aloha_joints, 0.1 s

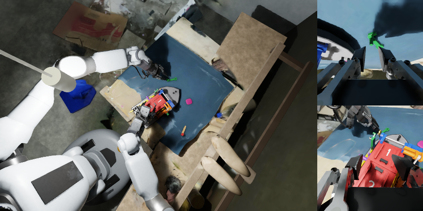R joints -7 63 -62 104 83 -16 51, 506 97 127, 67 40 -63, 50 -86 -1, 60. L joints -11 -64 93 -35 101 -1 -40, 703 194 20, 40 -55 -74, 81 59 0, 27. Camera 463 -40 1087, 8 11 -99, 81 -59 0
[-0.200, -1.116, 1.616, -0.603, 1.756, -0.009, -0.695, 0.28, -0.117, 1.093, -1.084, 1.816, 1.450, -0.283, 0.889, 0.61]

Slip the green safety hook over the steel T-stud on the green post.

[-0.183, -1.128, 1.612, -0.578, 1.751, -0.004, -0.702, 0.28, -0.114, 1.095, -1.083, 1.814, 1.450, -0.285, 0.890, 0.61]
